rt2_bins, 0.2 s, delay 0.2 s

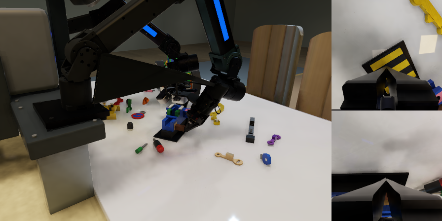R 338 -224 35, -25 43 -87, -89 -46 3, 0. L 439 -88 28, 3 -28 -96, 0 -96 28, 0. Camera -146 -737 383, 56 74 -37, 79 -61 0

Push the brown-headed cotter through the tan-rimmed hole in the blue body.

0 132 120 142 122 130 123 255 128 128 128 128 128 127 255
